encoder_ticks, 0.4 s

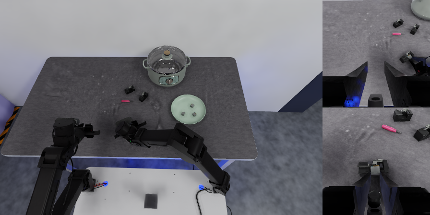R joints 65 127 80 -1 28 26, 305 146 31, 68 33 -65, 45 -89 2, 16. L joints -1 35 39 -44 -1 -1, 226 302 187, 77 0 -64, 0 -100 0, 32. Camera -122 -44 926, 52 1 -86, 1 -100 -1
2784,3498,2963,2041,2367,2342,16,2032,2444,2488,1551,2041,2038,32

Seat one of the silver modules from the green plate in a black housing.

2784,3496,2957,2047,2363,2340,32,2032,2444,2488,1551,2041,2038,32
